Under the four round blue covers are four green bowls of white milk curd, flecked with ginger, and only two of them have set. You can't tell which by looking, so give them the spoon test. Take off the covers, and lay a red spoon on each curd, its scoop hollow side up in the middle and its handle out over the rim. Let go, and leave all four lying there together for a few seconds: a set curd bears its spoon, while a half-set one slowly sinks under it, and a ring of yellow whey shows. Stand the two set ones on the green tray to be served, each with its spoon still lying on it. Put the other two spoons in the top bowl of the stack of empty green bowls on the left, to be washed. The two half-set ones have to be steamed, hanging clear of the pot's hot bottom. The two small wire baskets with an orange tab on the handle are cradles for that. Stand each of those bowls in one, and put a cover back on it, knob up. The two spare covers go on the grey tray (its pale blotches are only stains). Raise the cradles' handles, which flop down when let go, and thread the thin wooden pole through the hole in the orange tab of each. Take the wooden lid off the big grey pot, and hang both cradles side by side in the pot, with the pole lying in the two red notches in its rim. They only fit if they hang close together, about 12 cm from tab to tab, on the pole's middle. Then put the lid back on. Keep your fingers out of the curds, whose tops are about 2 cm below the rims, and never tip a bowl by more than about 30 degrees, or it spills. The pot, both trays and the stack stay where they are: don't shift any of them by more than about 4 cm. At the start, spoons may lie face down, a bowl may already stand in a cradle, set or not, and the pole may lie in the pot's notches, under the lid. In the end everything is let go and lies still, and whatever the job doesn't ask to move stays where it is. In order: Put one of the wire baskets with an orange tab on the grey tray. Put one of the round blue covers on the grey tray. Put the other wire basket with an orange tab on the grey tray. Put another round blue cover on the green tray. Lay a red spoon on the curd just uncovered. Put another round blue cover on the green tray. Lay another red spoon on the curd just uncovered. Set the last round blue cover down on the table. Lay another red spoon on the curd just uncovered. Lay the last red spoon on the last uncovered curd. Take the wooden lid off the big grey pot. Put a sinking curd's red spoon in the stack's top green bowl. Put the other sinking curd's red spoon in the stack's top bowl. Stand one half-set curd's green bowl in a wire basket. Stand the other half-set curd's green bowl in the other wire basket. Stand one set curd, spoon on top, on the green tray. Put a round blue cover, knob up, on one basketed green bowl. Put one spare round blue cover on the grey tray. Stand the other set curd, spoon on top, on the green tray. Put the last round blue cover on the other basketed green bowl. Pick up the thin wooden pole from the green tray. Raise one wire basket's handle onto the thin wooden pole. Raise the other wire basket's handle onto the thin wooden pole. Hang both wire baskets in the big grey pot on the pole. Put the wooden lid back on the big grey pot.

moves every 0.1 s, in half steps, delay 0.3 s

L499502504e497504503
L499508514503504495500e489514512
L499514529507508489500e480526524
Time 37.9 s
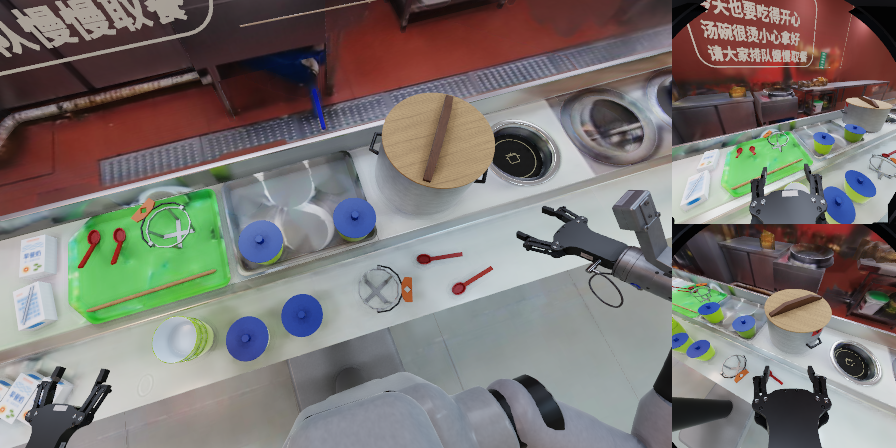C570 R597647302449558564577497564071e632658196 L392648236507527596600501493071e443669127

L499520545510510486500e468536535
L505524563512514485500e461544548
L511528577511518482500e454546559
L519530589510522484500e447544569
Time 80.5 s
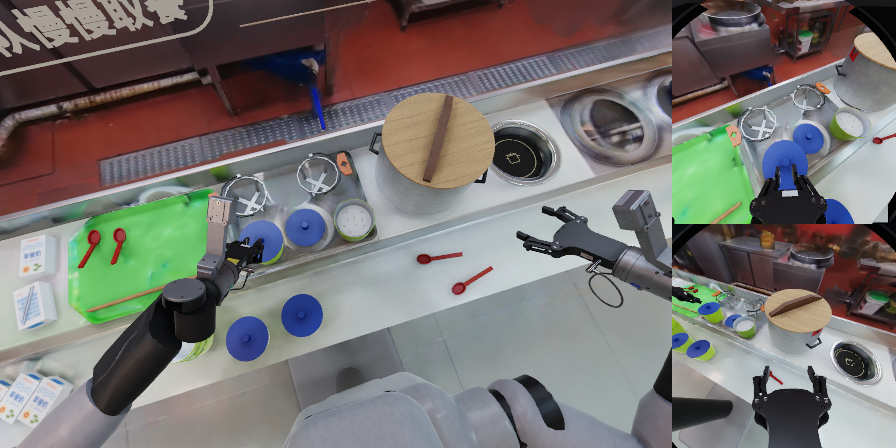C570 R597647302449558564577497564071e632658196 L452678301514577563598499479022e392638201

L500510506500502500518
L501520511500502500518
L503528511498500500512
L504522507
L502520507
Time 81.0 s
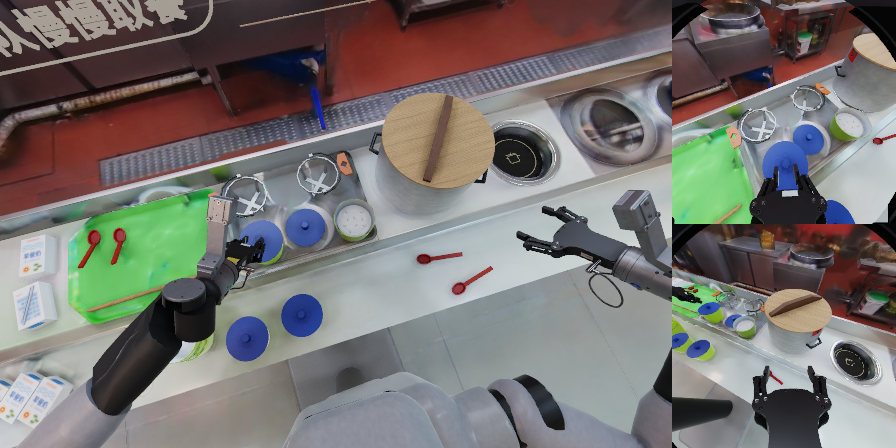C570 R597647302449558564577497564071e632658196 L452678302515576563598500478033e392638201

L502520509
L504520509
L504518507
L501512504
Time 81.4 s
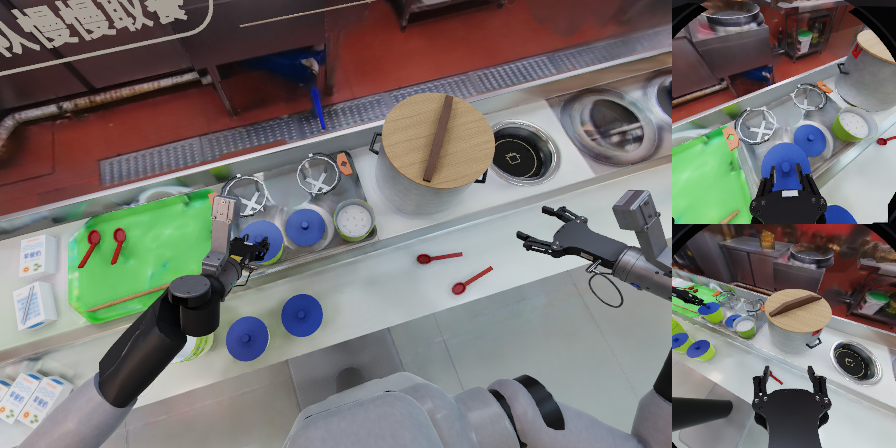C570 R597647302449558564577497564071e632658196 L452682304514576563598500478040e392639203

L501512504
L500514506
L503516505
L503514505
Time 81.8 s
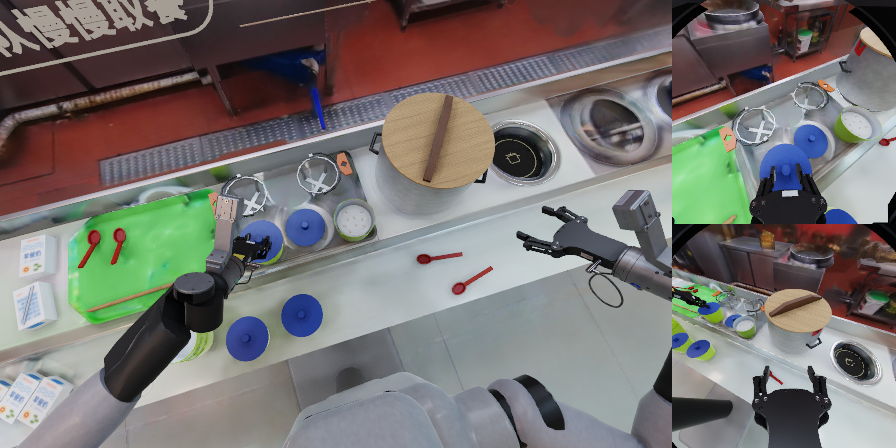C570 R597647302449558564577497564071e632658196 L453685305515576563598500478040e393640204

L501510504
L500506502500500500461
L500504500500500500461
L502504499500500500473
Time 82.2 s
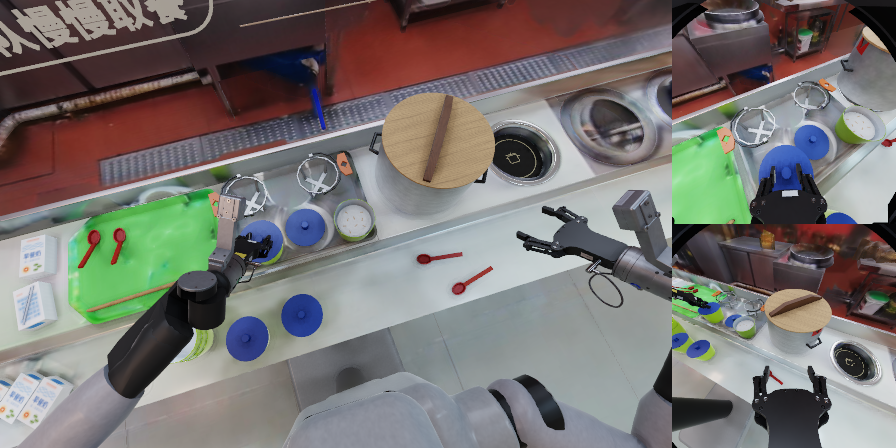C570 R597647302449558564577497564071e632658196 L453686306515576563598500478040e393641205

L500504498498500500484
L500504498498500500484
L500504500498500501484
L500494500
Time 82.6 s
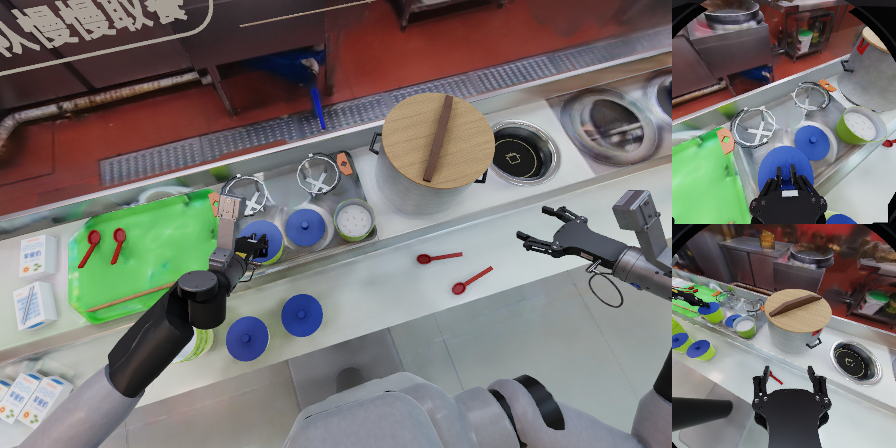C570 R597647302449558564577497564071e632658196 L453687307515576563598500478018e393641205

L500484498
L500478500
L499474504
L499484504
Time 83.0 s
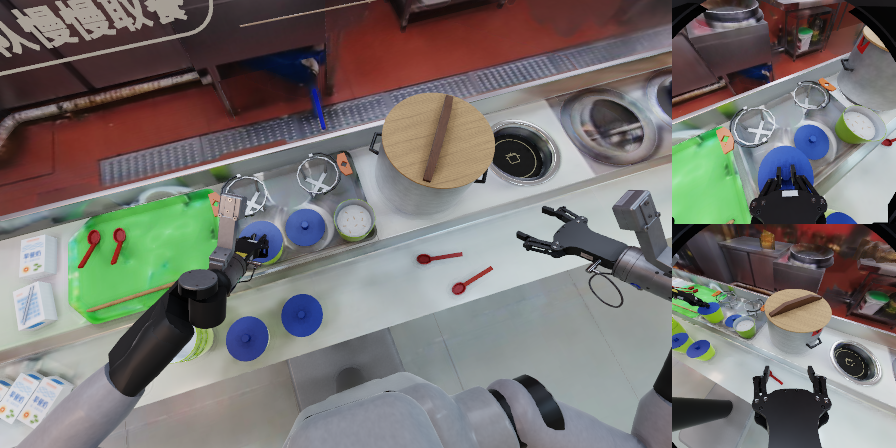C570 R597647302449558564577497564071e632658196 L453686306514577562598500478018e393641205

L497492503
hold
hold
L445494523503484495490e498508485
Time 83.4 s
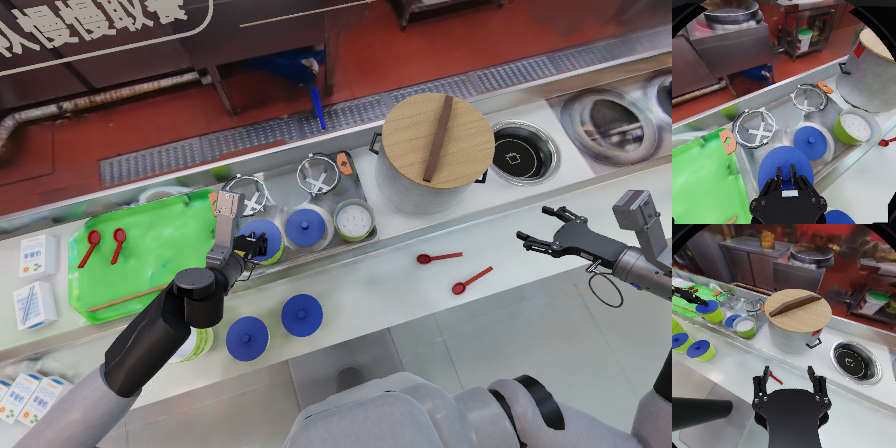C570 R597647302449558564577497564071e632658196 L453683306514577562597500478018e393640205

L315490554505448487490e492518457
L199494556504418483490e490524434
L289500525503444488490e495514455
L362506500501466494490e497508470
L441506497501486496490e499504487
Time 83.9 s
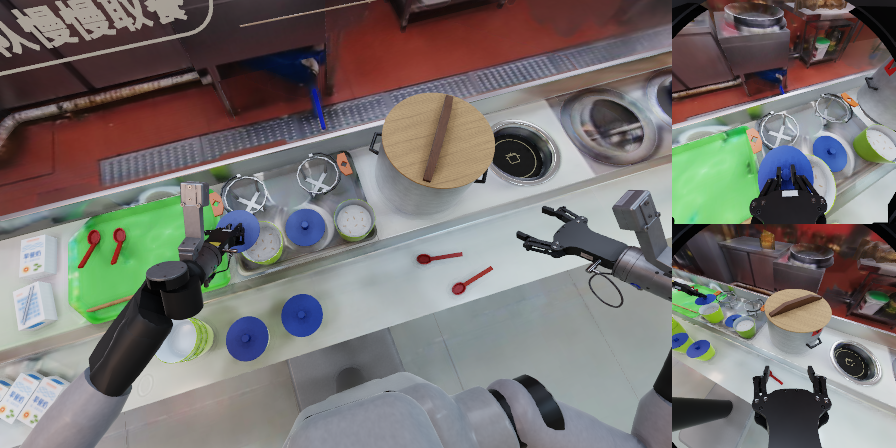C570 R597647302449558564577497564071e632658196 L431681313505575567600494499018e392641201

L460504496500490500490
hold
hold
hold
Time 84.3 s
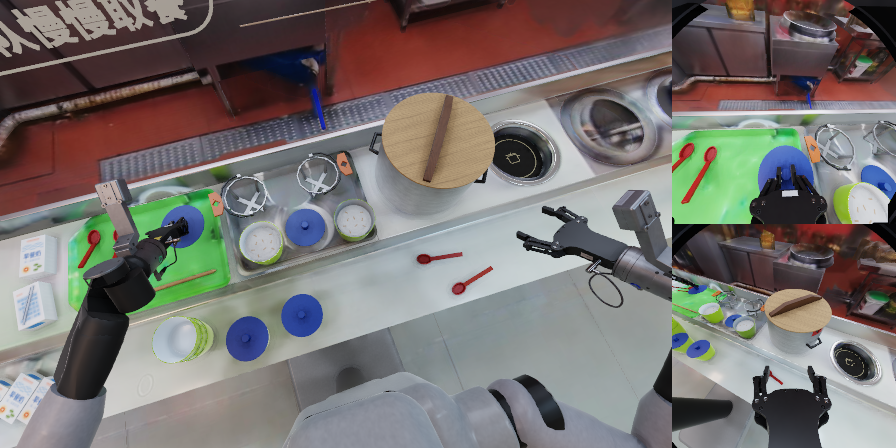C570 R597647302449558564577497564071e632658196 L405681314492574567597490522018e391643195

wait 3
L496540507495494503490e502512515
L488614515488486514490e511532540
L493640513485488517490e513540545
L506590501490496508490e509526523
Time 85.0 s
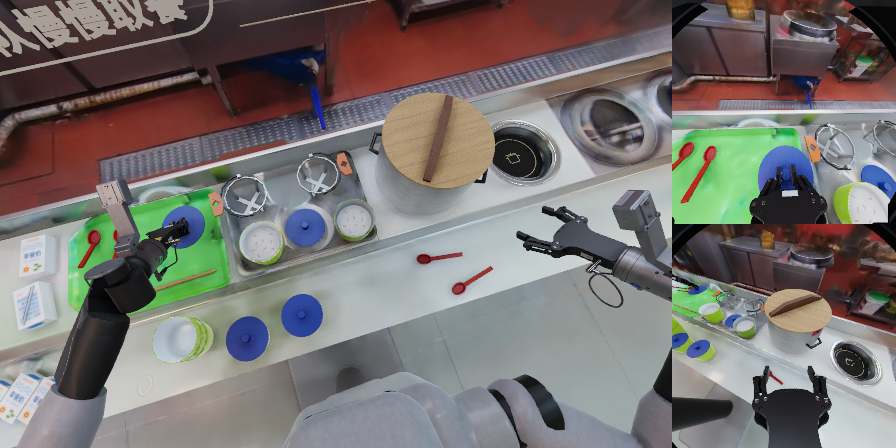C570 R597647302449558564577497564071e632658196 L405682315491574567597491523018e392644195

L500526498
L494500500
L496500501
L496500499
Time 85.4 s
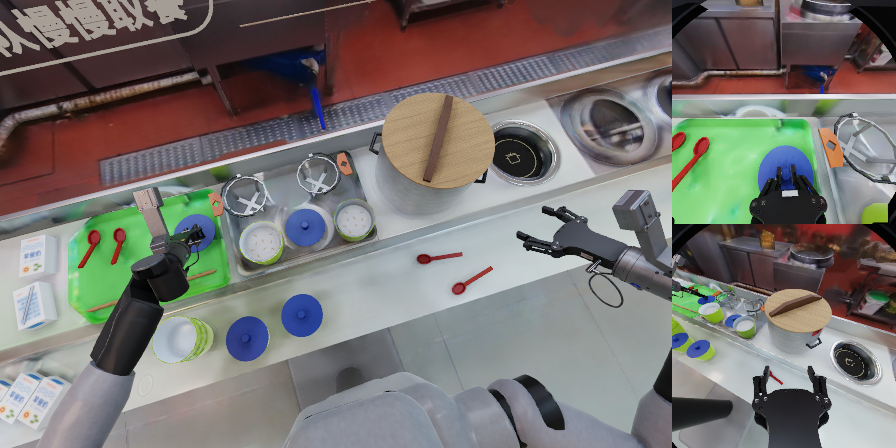C570 R597647302449558564577497564071e632658196 L404700317481577561596500529018e393649201

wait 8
L500512500
L500522500
L502524500
L502522500
L502520500
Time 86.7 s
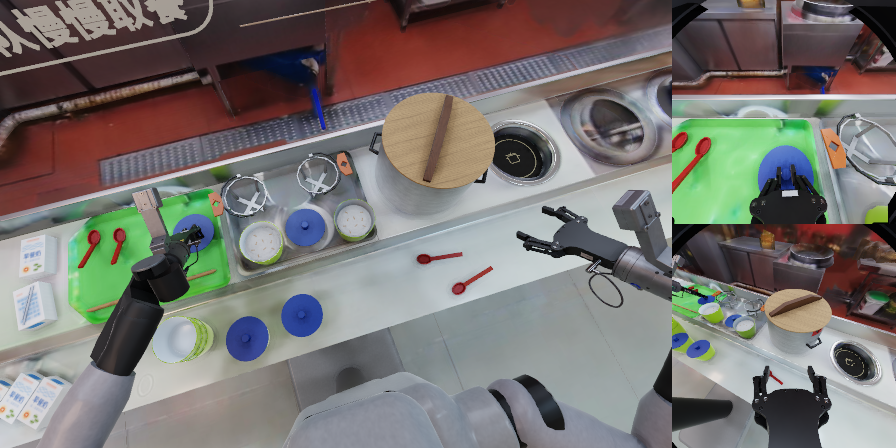C570 R597647302449558564577497564071e632658196 L403701317480576562595500530018e393649201

L502514499499500498519
L502506500499500498519
L501502502500500500517
hold
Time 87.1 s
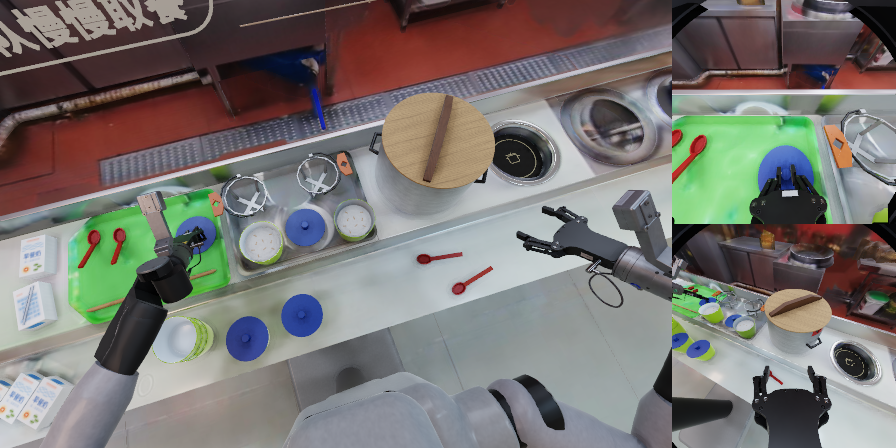C570 R597647302449558564577497564071e632658196 L403705317480576562595500530019e393650201

hold
hold
hold
L504492493
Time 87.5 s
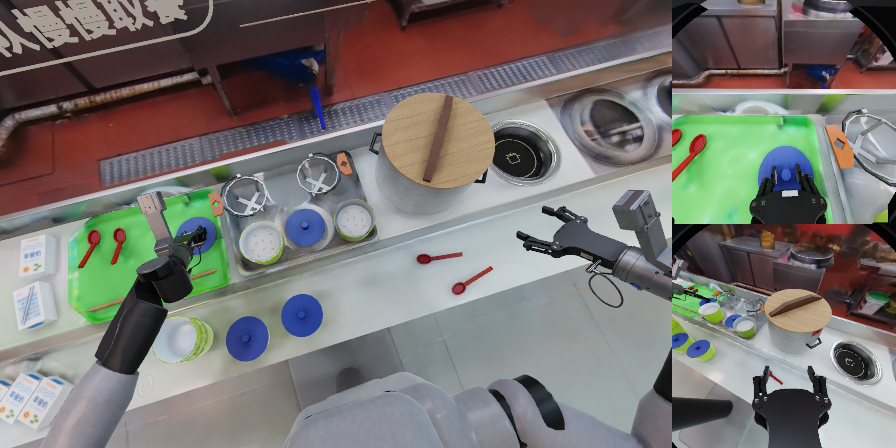C570 R597647302449558564577497564071e632658196 L403705317480576562595500530036e393650201

L505480487
L505472487
L502474492
L502474490
L503472486
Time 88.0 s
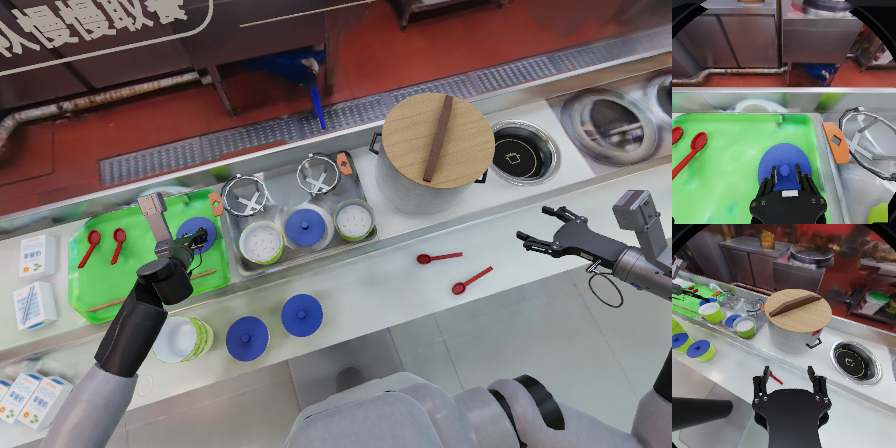C570 R597647302449558564577497564071e632658196 L404704315481577561595500530036e393650200

L503468486
L500476492
L499486498
L498494500
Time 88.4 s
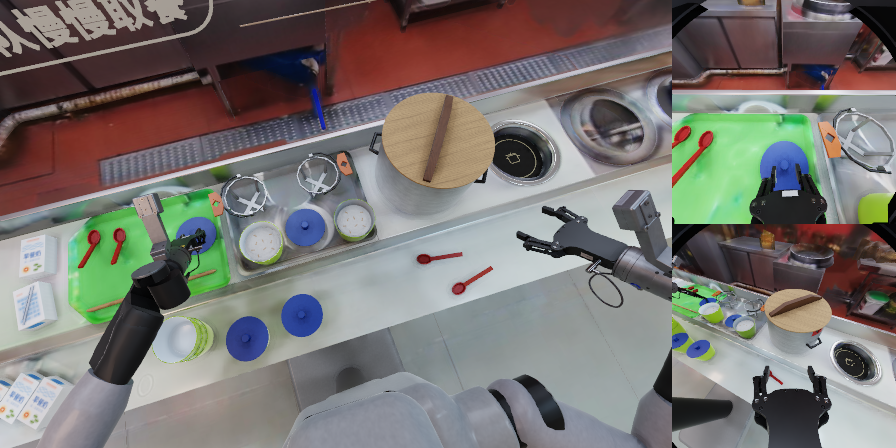C570 R597647302449558564577497564071e632658196 L405699312481577561595500530036e393648198

hold
hold
hold
hold
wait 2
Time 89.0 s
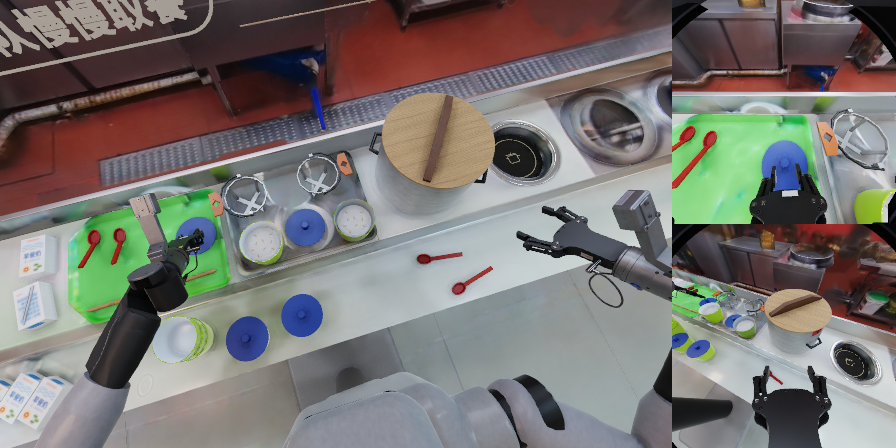C570 R597647302449558564577497564071e632658196 L405697312480577561595500530036e392647197

hold
L498500501e499498498
L484496506502502500500e500496494
L462492511506502501500e499494489
L437488513508500502500e496490484
L420486513506500501500e496486483
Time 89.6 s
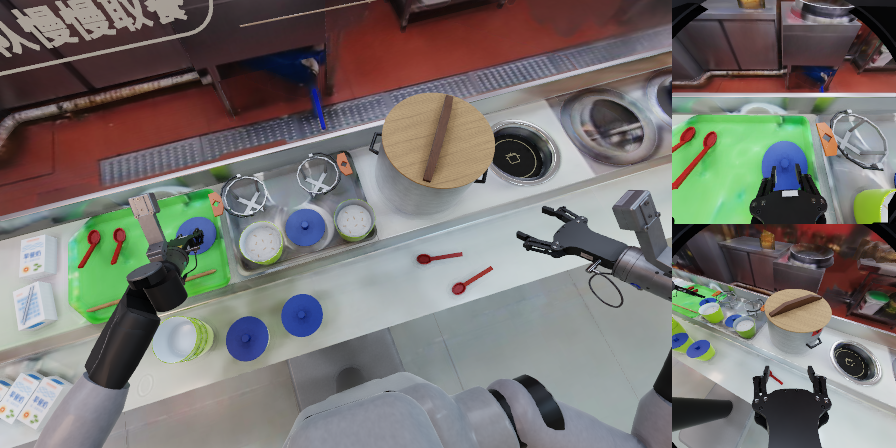C570 R597647302449558564577497564071e632658196 L405697312481576562596500529036e392647197

L407486509505500503500e497486481
L394484502505500505500e496484476
L387486488503502505500e497484472
L382486476e497484470
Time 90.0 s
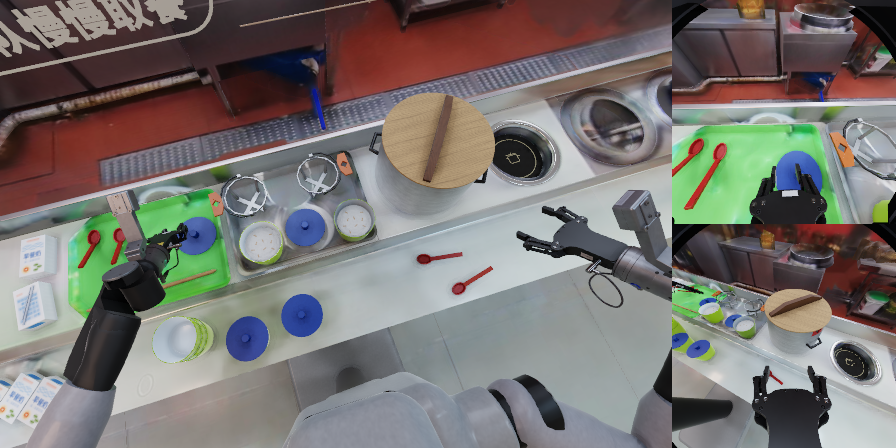C570 R597647302449558564577497564071e632658196 L393694315482573566596499527036e392645194

L379488463500500502500e497484470
L384490454498500501500e499484471
L387494442494496500500e499486471
L396498437492496498500e501488473
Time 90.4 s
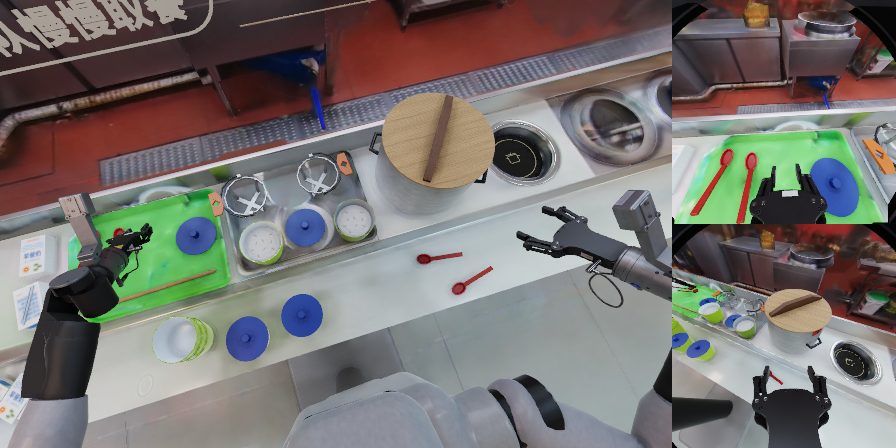C570 R597647302449558564577497564071e632658196 L372691313482571568597501524036e391642189

L409498434495496497500e500488475
L422500435495496497500e502490476
L439502441495496497500e501492482
L455502456495496497500e501496488
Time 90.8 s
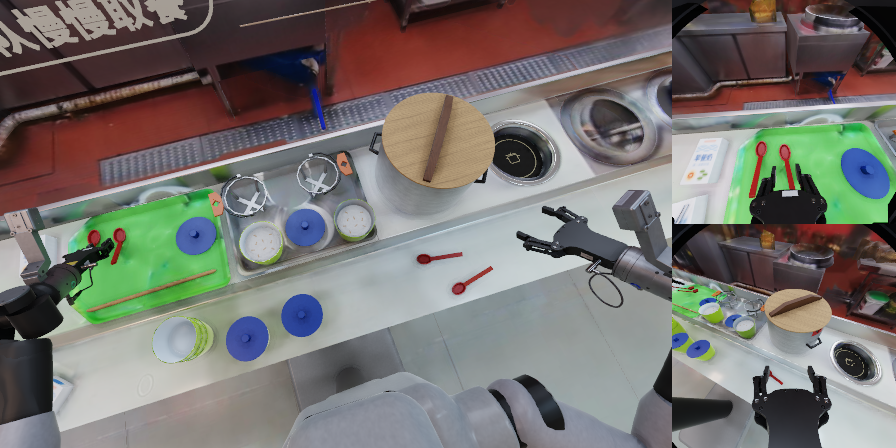C570 R597647302449558564577497564071e632658196 L352690302483574566597501524036e391639184

L472502472e500498494
L488500489e500500498
L495500497
hold
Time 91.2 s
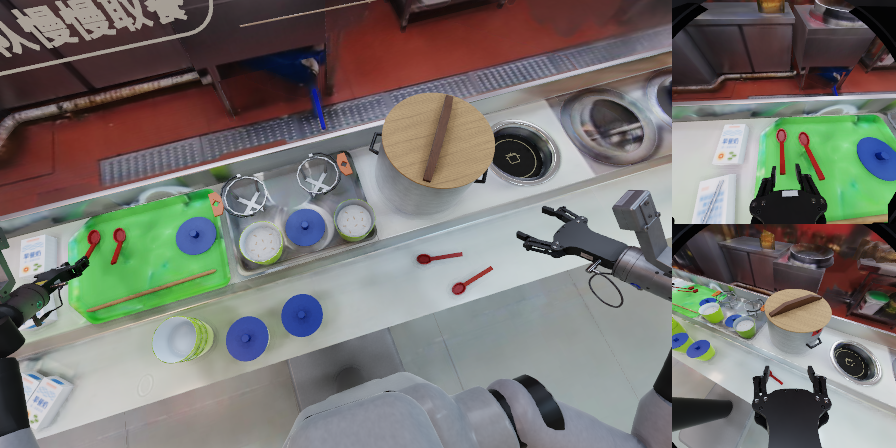C570 R597647302449558564577497564071e632658196 L342690292483576562597500526036e391638180

L499504498
L500504498
L500504498
L500504498
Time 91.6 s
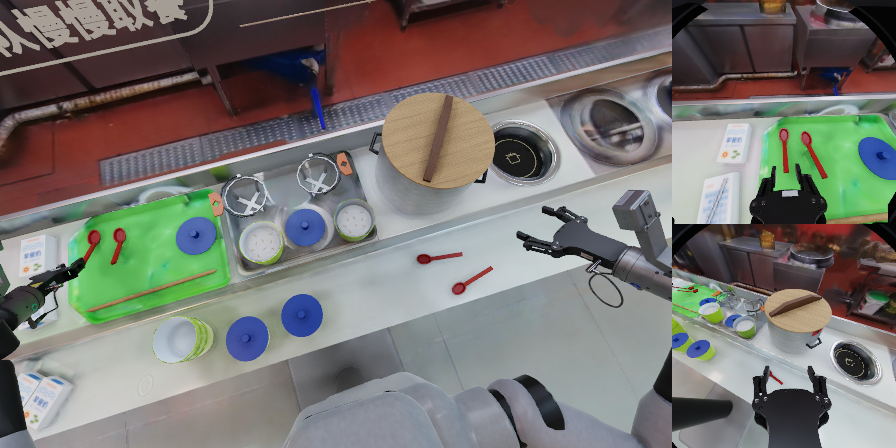C570 R597647302449558564577497564071e632658196 L341689291483576562597500526036e391638180

L500504500
L500504500
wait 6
L499512504500500500490
L499524506500498500490
L498528508500498500493
L499520504
L499516506
L498518508
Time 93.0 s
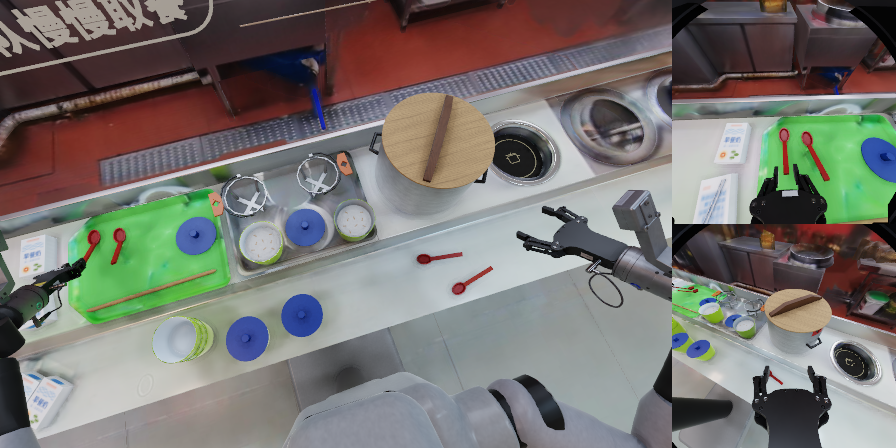C570 R597647302449558564577497564071e632658196 L340692292483576562596500527028e391638181

L498520510
L498518508
L499514506
L499514506
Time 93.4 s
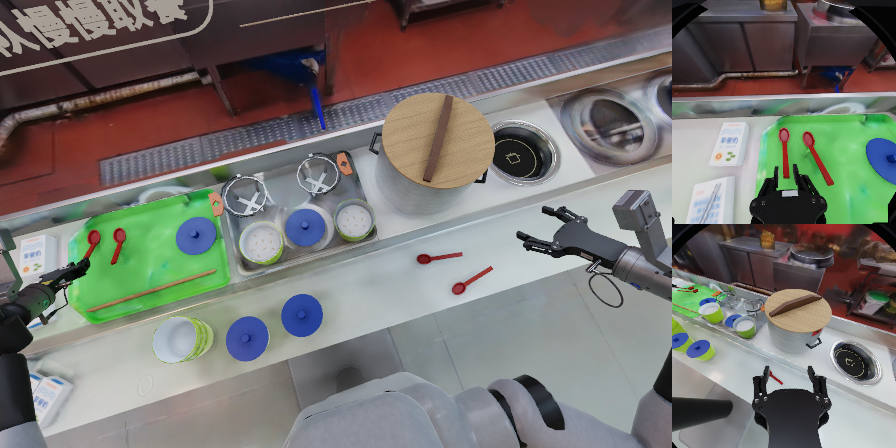C570 R597647302449558564577497564071e632658196 L340696293483576562596500527027e391639182

L499512506
L499512506
L499506504500500500474
L500504500498500500474
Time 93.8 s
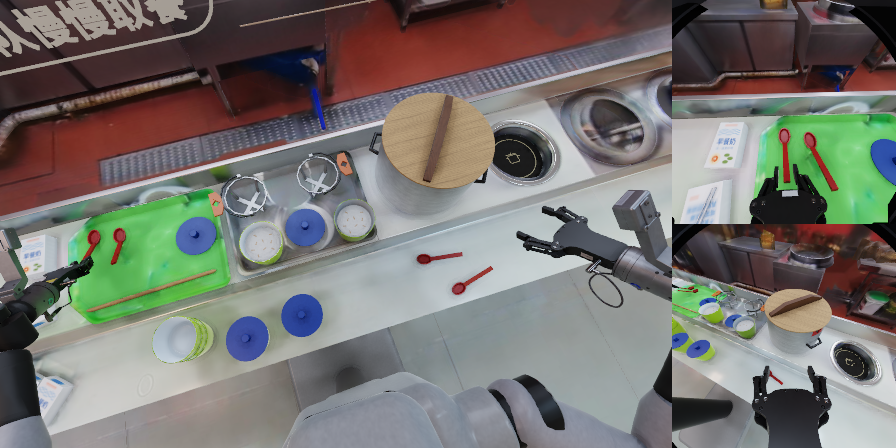C570 R597647302449558564577497564071e632658196 L340698295482576562596500527027e391640184

L500500500500500500485
L500500500500500500490
L500500500500500500490
L500500500500500500490
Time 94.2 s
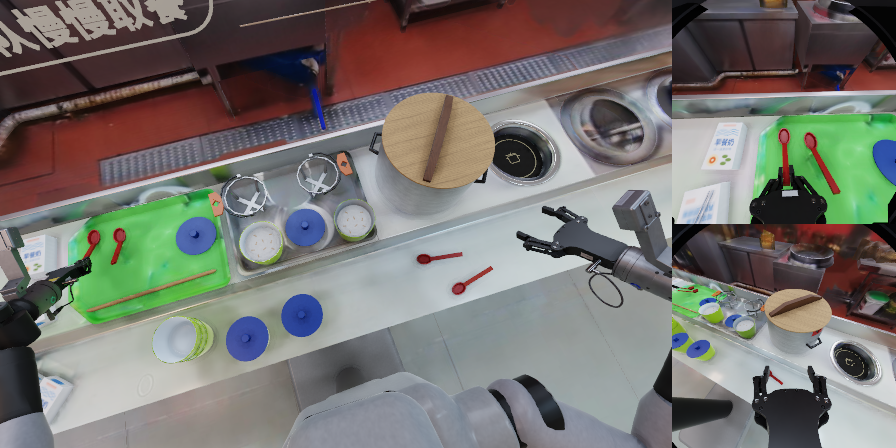C570 R597647302449558564577497564071e632658196 L339699295483576562596500527012e391640185

L500490500
L500480500
L500472500
L500468502
L500478502
L500488502
